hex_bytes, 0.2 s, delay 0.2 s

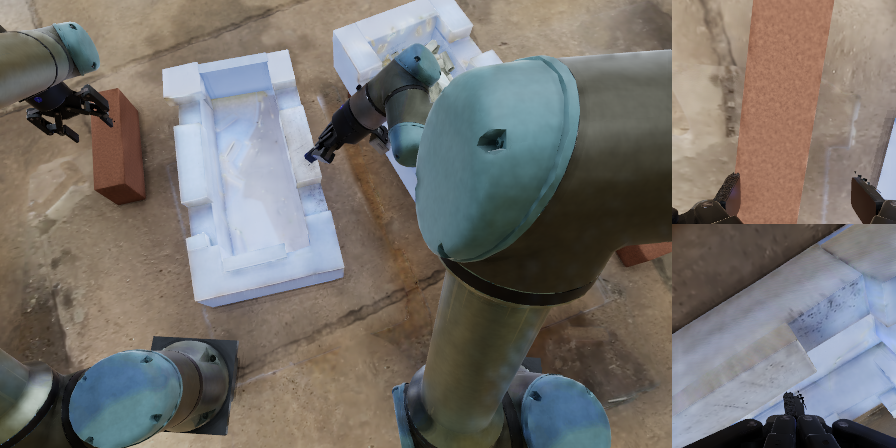R -67 750 402, -64 75 -14, -20 -34 -92, 0. L -564 752 473, 14 99 -6, 93 -11 36, 81. Camera 925, -2 95 31, 100 2 0

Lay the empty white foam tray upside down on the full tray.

800800800800800800FEB6837F58876676776362E5
